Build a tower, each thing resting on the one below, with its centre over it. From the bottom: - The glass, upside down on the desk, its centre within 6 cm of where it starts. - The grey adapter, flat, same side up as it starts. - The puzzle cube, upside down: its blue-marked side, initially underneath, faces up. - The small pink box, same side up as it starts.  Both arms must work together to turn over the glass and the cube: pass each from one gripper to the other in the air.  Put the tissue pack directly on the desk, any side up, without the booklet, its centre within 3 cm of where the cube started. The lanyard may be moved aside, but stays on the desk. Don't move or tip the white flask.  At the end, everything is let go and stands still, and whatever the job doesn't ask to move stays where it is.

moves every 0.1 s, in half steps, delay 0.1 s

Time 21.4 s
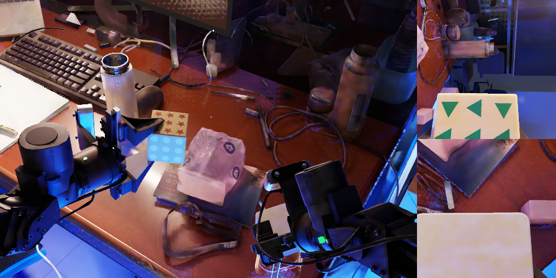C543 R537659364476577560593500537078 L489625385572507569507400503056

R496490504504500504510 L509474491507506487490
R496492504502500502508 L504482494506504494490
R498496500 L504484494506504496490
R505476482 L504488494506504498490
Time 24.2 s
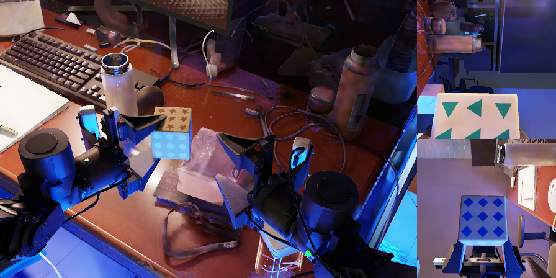C543 R509622369434499575499600501082 L490623384573501568500400501056

R500494500 L506486494506504498490
R500494500 L506486494506504498490
R498494500 L504486496506504498490
R498494500 L504484496506504498490
R498494500 L504484494506504498490
R498494500 L504486494506504498490
R498494500 L504486494506504498490
R500496500 L504486494506504498490
L504484494506504498490
L504484494506504498490
L504488496
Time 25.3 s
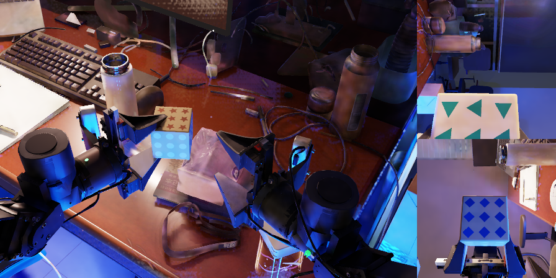C543 R509621369434498575498600502082 L490623384574501568500400501056

L504488496
R483504515 L504488496
R466508530500496500500 L502488496
R455510543 L502488496
R449508545500496502500 L502490498
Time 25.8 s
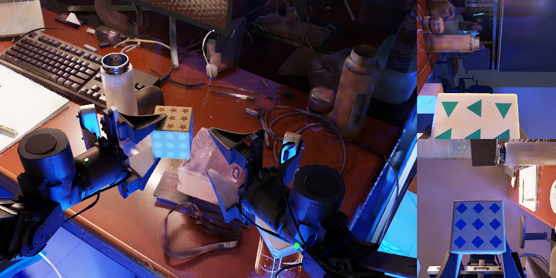C543 R505623373434498575499600501082 L490622384574500567500400500056

R454504539 L502492498
R464500532 L502492498
R470496530 L502490498
R472498528 L502492498
